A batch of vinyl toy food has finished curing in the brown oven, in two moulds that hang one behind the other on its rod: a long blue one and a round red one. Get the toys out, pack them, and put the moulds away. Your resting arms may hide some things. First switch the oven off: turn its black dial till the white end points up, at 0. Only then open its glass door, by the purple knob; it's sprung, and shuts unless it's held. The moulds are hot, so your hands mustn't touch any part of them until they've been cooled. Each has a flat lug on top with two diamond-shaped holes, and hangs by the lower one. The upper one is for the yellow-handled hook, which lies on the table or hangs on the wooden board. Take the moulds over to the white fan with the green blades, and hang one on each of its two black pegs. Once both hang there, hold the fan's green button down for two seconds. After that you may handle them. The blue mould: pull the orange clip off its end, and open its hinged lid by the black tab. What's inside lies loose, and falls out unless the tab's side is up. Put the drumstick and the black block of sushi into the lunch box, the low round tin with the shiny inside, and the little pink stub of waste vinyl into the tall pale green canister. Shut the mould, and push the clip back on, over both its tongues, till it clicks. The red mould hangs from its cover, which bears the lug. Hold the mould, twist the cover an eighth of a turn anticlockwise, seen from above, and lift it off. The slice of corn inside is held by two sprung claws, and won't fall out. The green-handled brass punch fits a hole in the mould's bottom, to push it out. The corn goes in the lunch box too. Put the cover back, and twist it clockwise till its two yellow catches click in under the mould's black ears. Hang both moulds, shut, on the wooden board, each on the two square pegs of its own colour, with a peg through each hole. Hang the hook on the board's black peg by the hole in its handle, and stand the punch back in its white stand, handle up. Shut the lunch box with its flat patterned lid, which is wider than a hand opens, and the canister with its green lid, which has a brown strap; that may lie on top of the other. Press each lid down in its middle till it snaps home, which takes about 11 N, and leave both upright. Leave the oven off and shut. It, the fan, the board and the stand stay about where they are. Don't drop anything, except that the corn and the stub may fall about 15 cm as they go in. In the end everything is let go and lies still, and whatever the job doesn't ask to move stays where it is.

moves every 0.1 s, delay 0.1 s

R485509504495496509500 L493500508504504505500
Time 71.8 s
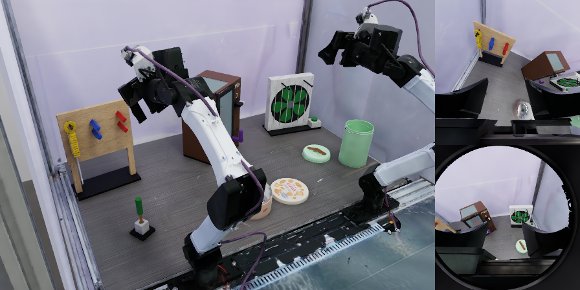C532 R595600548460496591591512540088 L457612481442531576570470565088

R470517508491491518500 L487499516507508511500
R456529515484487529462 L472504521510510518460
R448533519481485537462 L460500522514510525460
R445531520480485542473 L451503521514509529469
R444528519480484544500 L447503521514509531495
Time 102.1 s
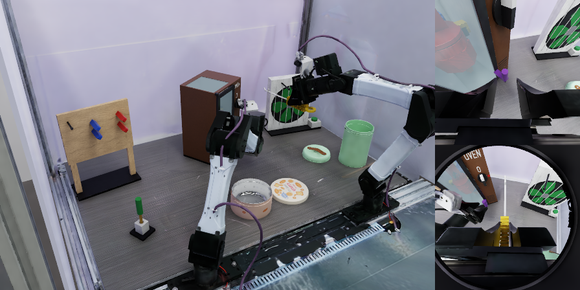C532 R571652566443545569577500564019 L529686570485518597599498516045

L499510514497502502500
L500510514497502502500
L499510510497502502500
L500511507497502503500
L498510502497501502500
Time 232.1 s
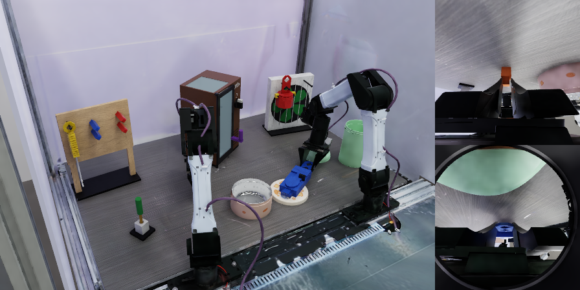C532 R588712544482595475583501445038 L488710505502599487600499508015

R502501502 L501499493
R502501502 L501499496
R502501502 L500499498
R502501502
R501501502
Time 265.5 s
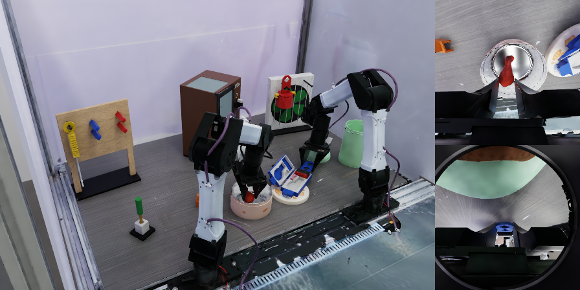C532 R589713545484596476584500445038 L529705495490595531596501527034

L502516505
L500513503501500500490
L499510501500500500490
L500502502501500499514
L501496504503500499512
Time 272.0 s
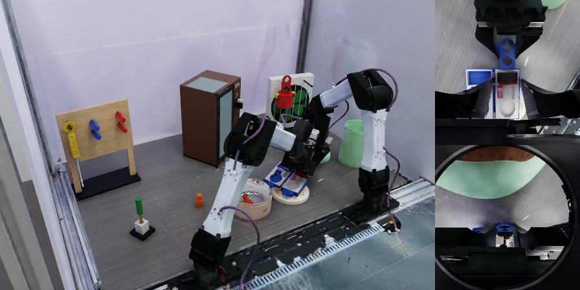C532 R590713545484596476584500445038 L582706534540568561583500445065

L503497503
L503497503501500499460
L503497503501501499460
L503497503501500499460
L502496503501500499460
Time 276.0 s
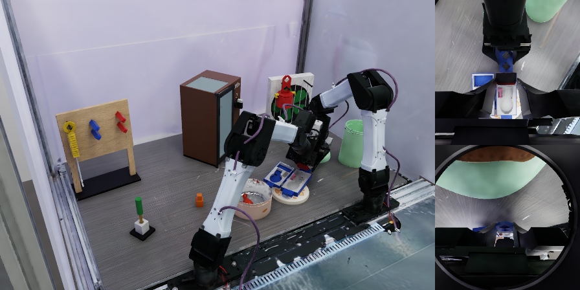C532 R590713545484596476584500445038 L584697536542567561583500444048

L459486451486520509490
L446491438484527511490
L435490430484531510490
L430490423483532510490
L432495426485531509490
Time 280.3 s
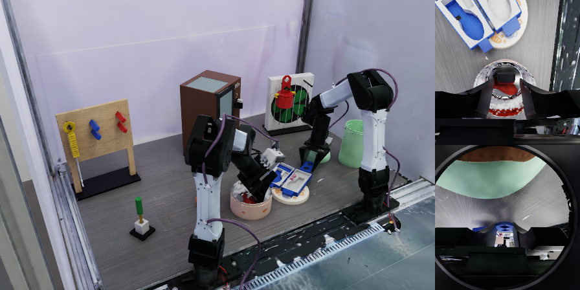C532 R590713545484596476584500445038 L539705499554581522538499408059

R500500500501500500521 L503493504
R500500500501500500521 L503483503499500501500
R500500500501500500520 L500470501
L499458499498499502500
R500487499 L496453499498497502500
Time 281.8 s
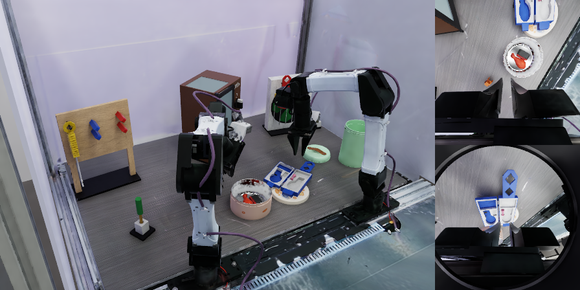C532 R576689535515599500586487450023 L512681498536579549580500440010

R486527501534512502500 L435491490500463500500
R494520501524508504500 L446491493501470500500
R495509499514504504500 L456490495502476499500
R494500505509503504500 L472494497501485500500
R497500507506503502500 L482498498500491500500
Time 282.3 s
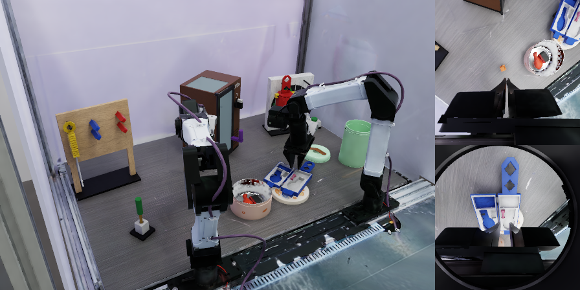C532 R574697528519596522584496446023 L493676497518577562596500472000

R499500508506503501500 L490499499500495501500
R499499509506503501500 L494499499500497501500
R500499508505502500500 L495499499
R500499508505502500500 L495499499
R500499507504502500500 L495499499
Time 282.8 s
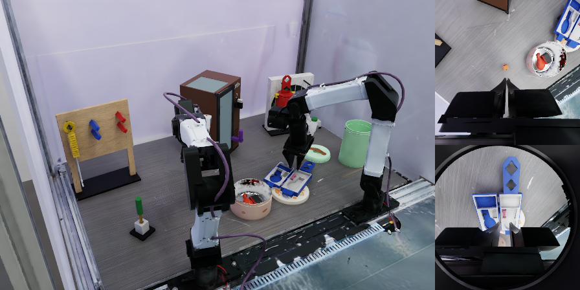C532 R573697528518595524584498445023 L490676497515576563597499477000

R500499505503502500500 L495499499
R500499503 L497499499
L497500500
L498500500
hold
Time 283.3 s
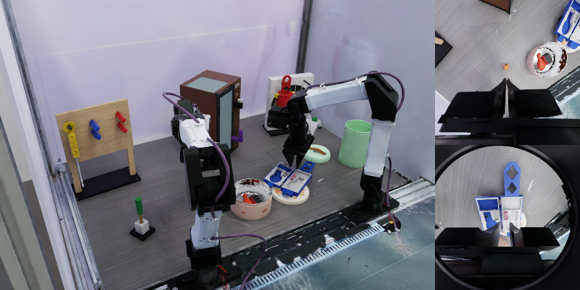C532 R573697529519594527582500443023 L489675497514576563598500479000

hold
hold
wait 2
R499507503499499501500
R498513506498498501500
R498522507498498502500
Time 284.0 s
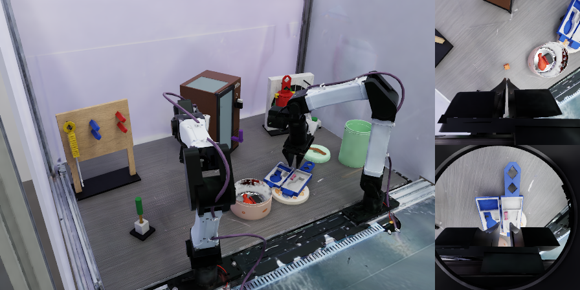C532 R573698530519594527583500444023 L489676496513577563598500480000

R499528507498497502500
R500530505497497501500
R499528503497497500500
R497524501497498500500
R498523499498499499500
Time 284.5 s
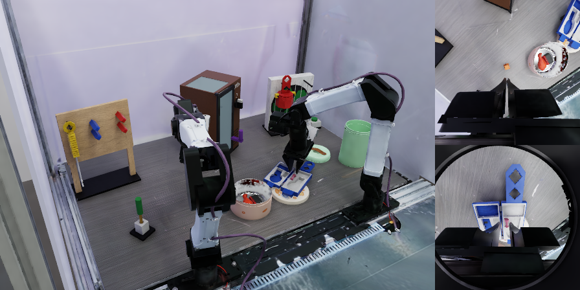C532 R574705532517595528583502445023 L489676496513577563598500480000

R501520498497499498500
R504517497496499497500
R502511497497499498500
R499506496498499500500
R499506496
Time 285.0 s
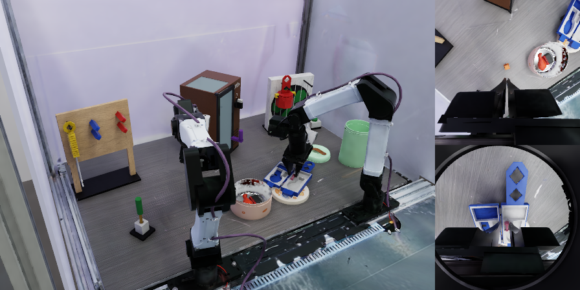C532 R574708532517595528583501445023 L489676496513577563598500480000

R500507496
R501507497
R501507497
R501507497498500499477
R501507497498500499477
R500506498498500500485
R498506498498500500490
R499506498498500500490
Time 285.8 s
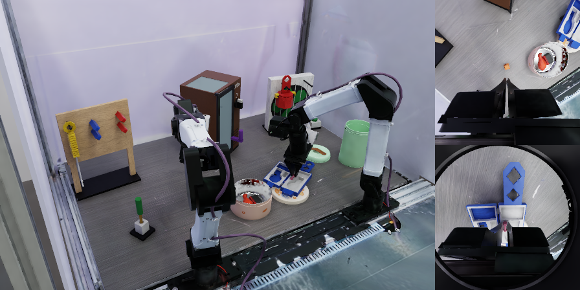C532 R574708531518594527584500445011 L489676496513577563598500480000

R499506498498500500490
R499506498
R499506498
R499506498
R499506498
R499506498
R499506498
R499506498
R499506498
R498498498
R498490499
R500482498498500499490
R501473497497500498490
R503461498498499498490
R506453498498498497490
R512449501498494498490
R517446504498489498490
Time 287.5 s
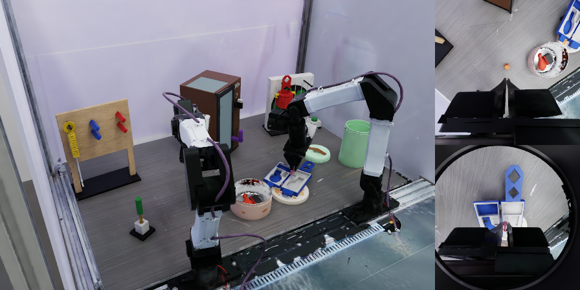C532 R574700532519595527584499446011 L489676497513577563598500480000

R532447514498482498490
R544448523498477498490
R553449529499475499490
R555447530500473500490
R552447530501472501490
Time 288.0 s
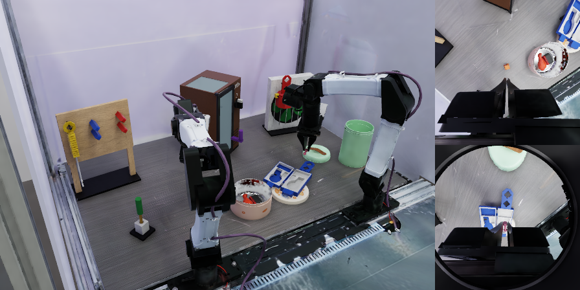C532 R586684540514595529591500459011 L489676497513577563598500480000

R550448531501471501490
R549455533501470501490
R549462534500470500490
R552470536501469500490
R554474538502469500490
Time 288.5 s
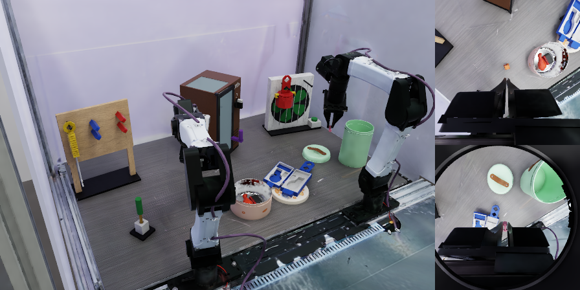C532 R608668554506594532598501479011 L489676497513577563598500480000

R557484536501471499490
R558491533500473499490
R550495527500478499490
R542496523500482499490
R527495517501488500490
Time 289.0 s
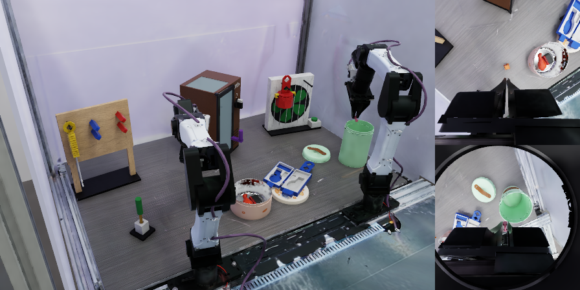C532 R631666565501595530600500497011 L489676497513577563598500480000

R515494514501494501490
R505493509502496501490
R501491507503497502490
R498491506503497502490
R498491506503498502490
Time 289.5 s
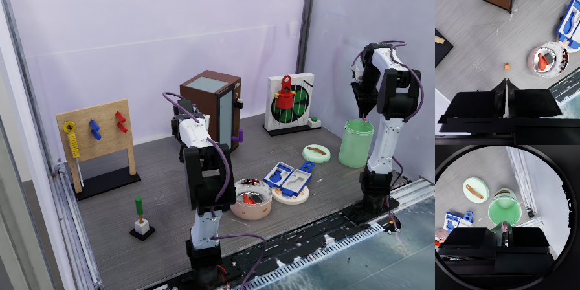C532 R639668568501596528600498503011 L489676497513577563598500480000

R498491505503498502490
R498490506503498502490
R499492505503499501490
R499495503
hold
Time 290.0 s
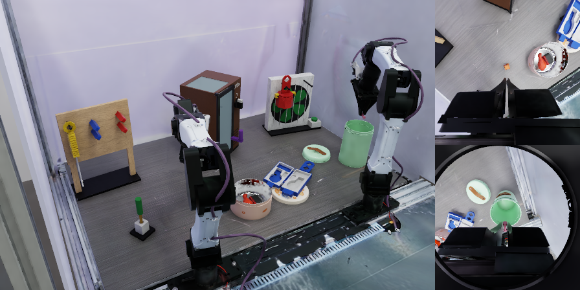C532 R639665569499595530600499505011 L489676497513577563598500480000

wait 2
R499509503501499500490
R497518505503498500490
R496529506503498500490
R496536504503498500490
R499530504505500499490
R501522504506500499490
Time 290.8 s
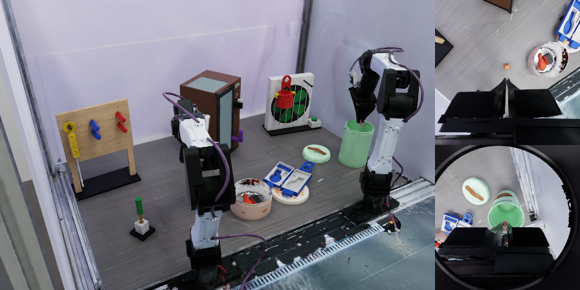C532 R639675569498596527600501505011 L489676497513577563598500480000

R501517504506500499490
R501517503504500499490
R500514499
R499510496501500500490
R500501499502500499514
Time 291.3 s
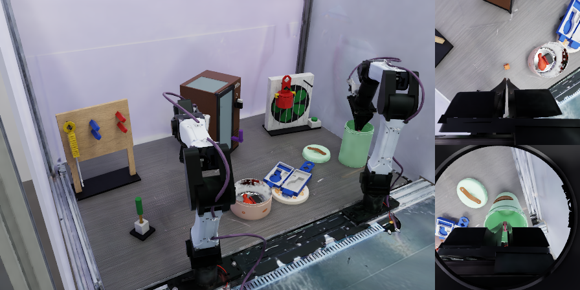C532 R639682569498596528600500506011 L489676497513577563598500480000

R500495502503500499514
R499487498501500500513
R499479493499500500500
R498465490498502499500
R496458488497503497500
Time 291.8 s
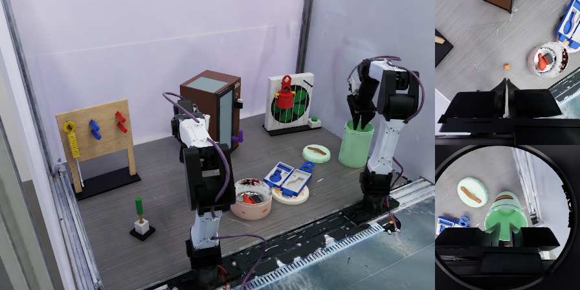C532 R639679569498596528600500506023 L489676497513577563598500480000

R486461486495508498500
R477469485493512499500
R455486482488517500500
R440498481486520501500
R426503479484521503534
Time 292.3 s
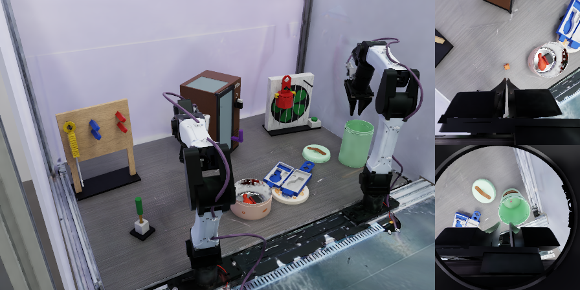C532 R629665568499597526600501499023 L489676497513577563598500480000

R420504478484521505534
R423505480485521505525
R426507481485521505500
R436523480484521505500
R444537480483522505500
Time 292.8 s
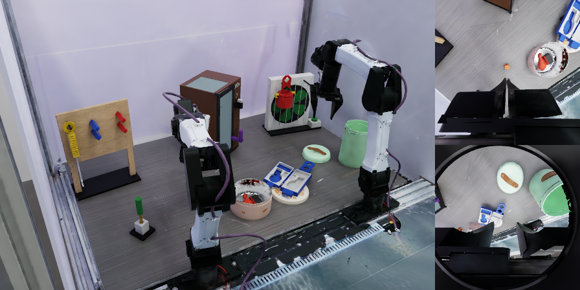C532 R601667564496599511599505486057 L489676497513577563598500480000

R462549478484523507500
R474556478485525508500
R486563476486525508500
R493562474488525508500
R498551476491520506500
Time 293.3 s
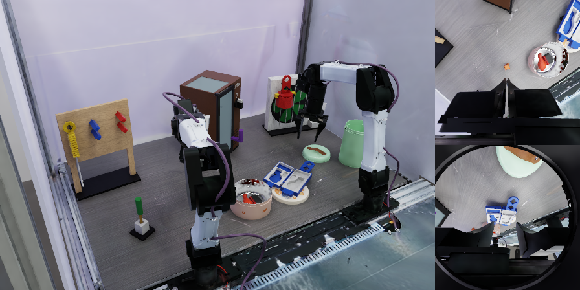C532 R587685555491599489593504463057 L489676497513577563598500480000

R501539481493517504500
R501521489496511502500
R503511490497506500500
R503503492498503499500
R504502492498502499500
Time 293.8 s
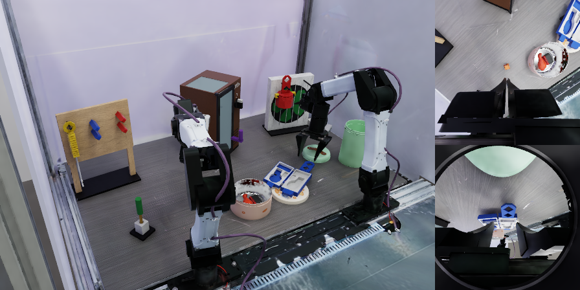C532 R588701548486597480585502448057 L489676497513577563598500480000

R504502491498502499500
R504502491498502499500
R505502491498502498500
R505502491498502498500
R504500492498502498500
R503498495
R501497498
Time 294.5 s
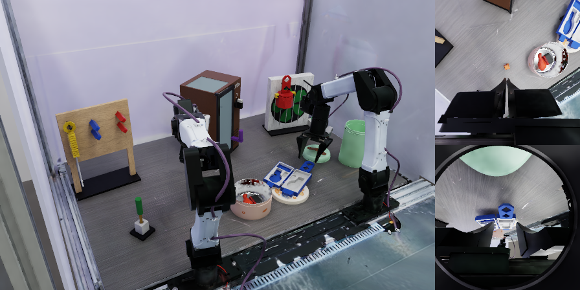C532 R589702546486597478584500447057 L489676497513577563598500480000

R501498498
R501500498
R501500497
R501500498
R501501498
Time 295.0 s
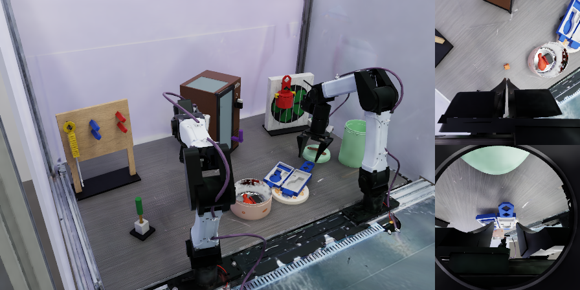C532 R589701546486597479584500446057 L489676497513577563598500480000

hold
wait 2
R499507502501500501500 L514499510501503496500
R498513503 L527497520501507491500
R498521505 L542496534500510487540
R497525508 L553494543500511484540
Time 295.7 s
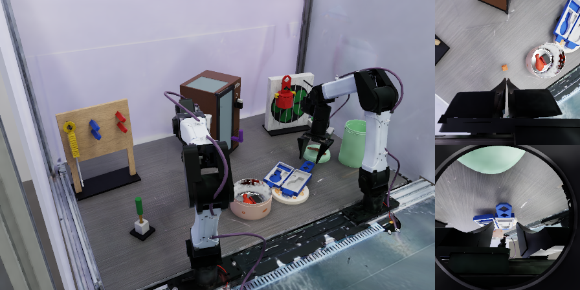C532 R589702545487596478584499446057 L492676499518577561597496476003

R497526509 L558495548499512483540
R498526507 L560497547498512482533
R498523507501500501500 L560500544497511483529
R498520507 L560504540496511484517
R498516506500500501500 L562507535495511485500
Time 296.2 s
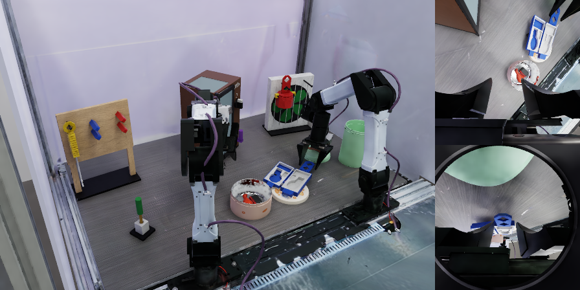C532 R589709545486596477584499445057 L513678515541575551590477462069

R499514503499500500500 L563509532494511485500
R499509503500500500500 L565512527493510485500
R499506504501500501500 L566515523493510486500
R499504504501500501460 L565517517492510487500
R499504505501500501460 L563517515491510488500
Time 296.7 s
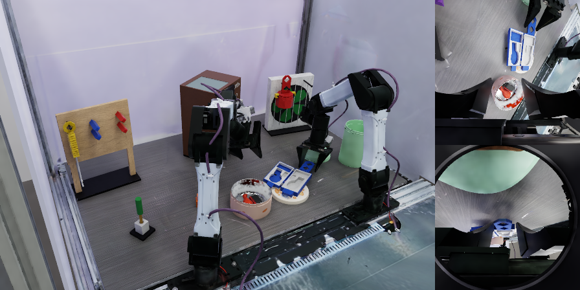C532 R590712545487596477584498445052 L537685526558573536579460454069

R499504505501500501460 L548515515493507491500
R499504504501500501463 L534512514494504494500
R499504504501500501462 L517509510497502497500
R499504504501500501462 L508505508498500499500
R499504504 L504502503
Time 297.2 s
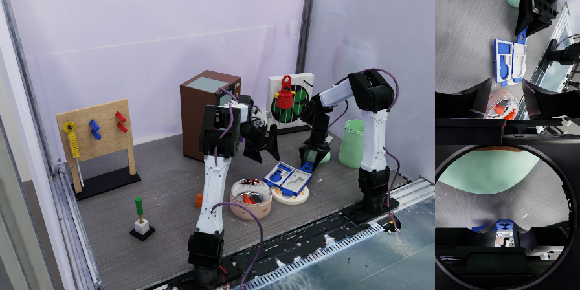C532 R590712545486596477584499445038 L552692532565571526573451452069

R498503504 L503501500
R498503504 L502501498
R499503503 L502502497
R499502503 L502502497
R499501502 L502502497
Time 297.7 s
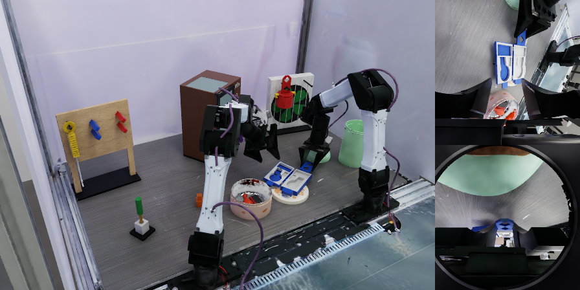C532 R589712545485596477583500445038 L552692533565571527573451452069

L502502497
L502502497
L502501498
L501501498
hold
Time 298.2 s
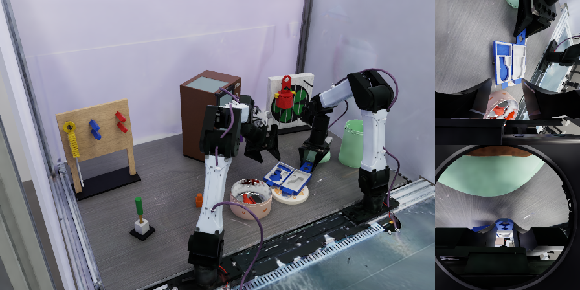C532 R589712545485596477584500445038 L552692533565571526573450453069

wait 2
L501507498500500499500
L502516497499500498500
L503524497499500496500
L504531497498500495500
L506534498498500495500
L506535500498500495500
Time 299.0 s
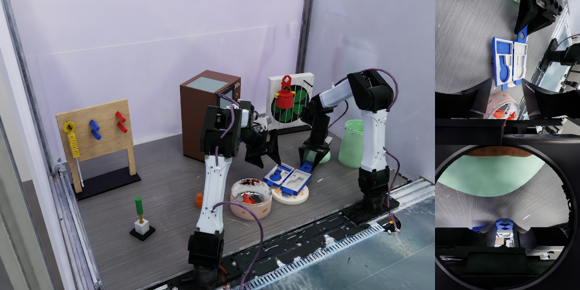C532 R589712545485596477584500445038 L553697531567570523571447454069

L505533498498500496500
L505532497498500496500
L504519496499499499500
L504508497501498501500
L506501495502498503500
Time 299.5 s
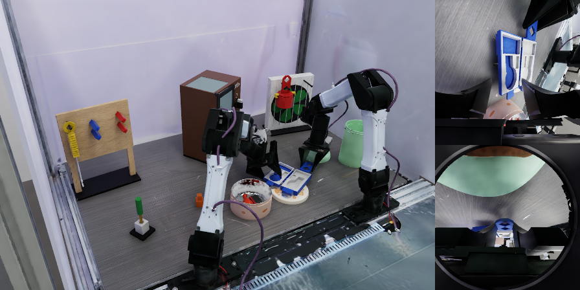C532 R589712545485596477584500445038 L555708530570569521570442457069

L507499494502498503500
L504492497503498504500
L501482502505498505500
L497475504507498507500
L495469504508498508500
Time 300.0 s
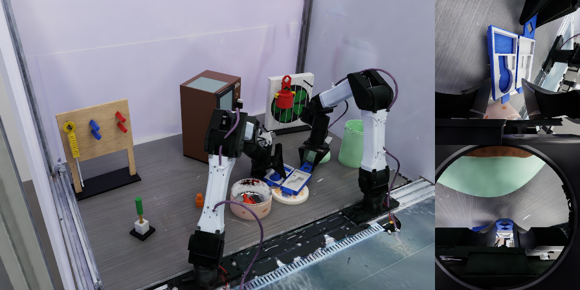C532 R589712545485596477584500445038 L559709527569570518570443458069

L497463505510498508500
L498460505511497508500
L500462504511497508500
L501463503511498508500
L502466502512498510500
